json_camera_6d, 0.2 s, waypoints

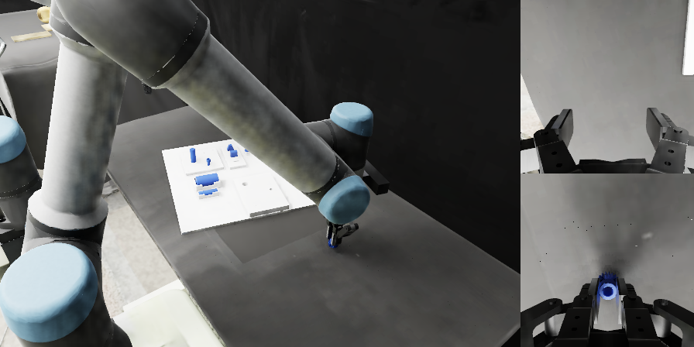R 163 135 883, -1 82 57, 31 54 -78, 14. L -350 -270 1238, 1 82 58, 31 55 -78, 60. Camera 660, 0 -82 -57
{"right": {"position": [0.163, 0.135, 0.883], "rotation": [0.950, -0.172, 0.261, 0.312, 0.544, -0.779], "gripper": 0.014}, "left": {"position": [-0.350, -0.270, 1.238], "rotation": [0.951, -0.185, 0.248, 0.309, 0.546, -0.778], "gripper": 0.060}}

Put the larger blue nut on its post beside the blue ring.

{"right": {"position": [0.159, 0.101, 0.882], "rotation": [0.943, -0.191, 0.272, 0.333, 0.538, -0.775], "gripper": 0.000}, "left": {"position": [-0.350, -0.270, 1.238], "rotation": [0.951, -0.185, 0.248, 0.309, 0.546, -0.779], "gripper": 0.060}}
